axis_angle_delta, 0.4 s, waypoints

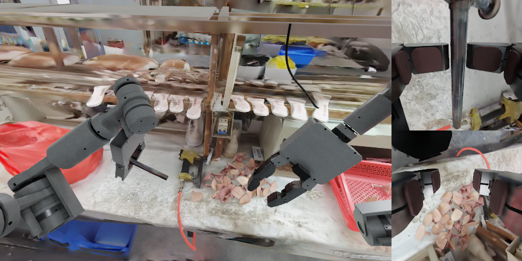R 426 -216 166, -3 55 -84, 40 77 50, 71. L 611 277 95, 28 24 -93, 92 -34 19, 0. Base. Camera 56 3 701, 80 0 -60, 0 -100 1

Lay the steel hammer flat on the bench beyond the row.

right position: 0.0 0.0 0.0; rotation: -0.78 -0.62 -0.11 0.1; gripper: 7.1
left position: 0.3 -0.1 -0.8; rotation: -0.57 -0.60 0.56 0.9
base: 0.0 0.0 0.1
